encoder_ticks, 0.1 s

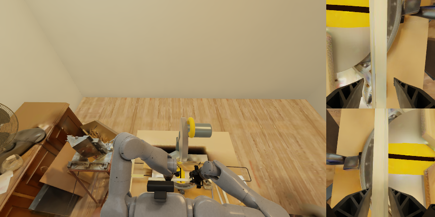R joints 15 7 -39 -135 21 27 55, 214 -189 144, 0 43 -90, 100 0 0, 18. L joints -43 -96 43 -122 -124 35 2, 214 -27 151, 0 0 -100, -100 0 0, 35. Camera -80 -26 1239, 66 4 -75, 3 -100 -2
2223,2129,1608,511,2290,2360,2678,18,1563,959,2533,665,638,2447,2067,35

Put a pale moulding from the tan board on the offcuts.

2223,2129,1608,511,2290,2360,2678,0,1572,954,2540,669,641,2441,2072,36
